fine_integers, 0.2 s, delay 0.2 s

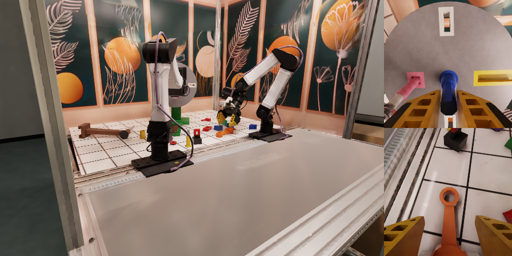R 124 -127 62, -14 70 -70, 98 21 1, 59. L 374 33 246, 95 -30 0, -1 -4 100, 16. Camera -667 608 328, 80 -54 -26, -55 -83 0
12441,-12667,6157,-15390,-19099,-6522,5939,37376,3346,24571,13630,9572,10058,1604

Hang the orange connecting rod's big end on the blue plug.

12264,-11666,5161,-15347,-19119,-6551,6056,37376,3346,24571,13630,9572,10058,1320
